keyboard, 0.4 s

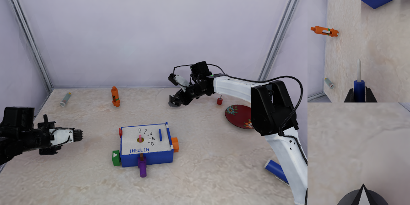R 100 589 731, -60 69 42, 58 1 81, 20. L -304 539 469, 37 62 69, 10 72 -69, 12. Camera 665, 0 64 77, 100 0 0

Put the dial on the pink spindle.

R> a20 r24 s34 e7 x7 L> d1 x6
